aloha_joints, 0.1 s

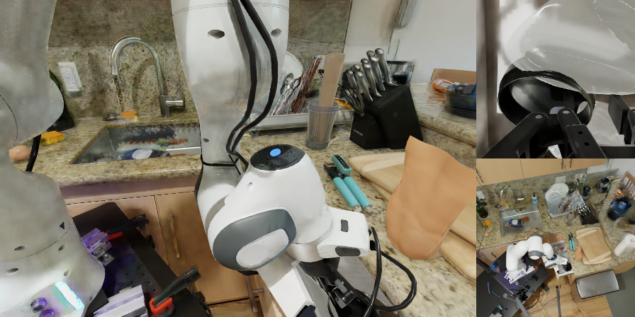R joints -43 32 -5 -146 -21 202 -7, 374 -351 61, 32 -23 -92, 37 92 -10, 37. Camera 39 -431 515, 62 63 -46, 71 -70 -1
[-0.755, 0.560, -0.095, -2.550, -0.360, 3.533, -0.120, 0.42]

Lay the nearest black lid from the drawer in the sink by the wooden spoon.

[-0.739, 0.601, -0.105, -2.515, -0.350, 3.541, -0.126, 0.00]
